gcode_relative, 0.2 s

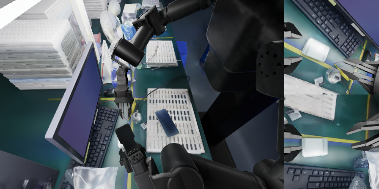R 410 109 112, -2 59 -81, 100 5 1, 15. L 390 267 118, 29 -54 -79, -88 -47 0, 37. Camera 334 431 681, -1 -62 -78, -100 3 -1

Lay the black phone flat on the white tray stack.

T1 G91 G1 X-69.9 Y16.5 Z-14.5 A-4.3 B-0.1 C4.5 S15.6
T2 G91 G1 X0.0 Y0.4 Z0.1 A0.0 B0.0 C0.0 S36.2
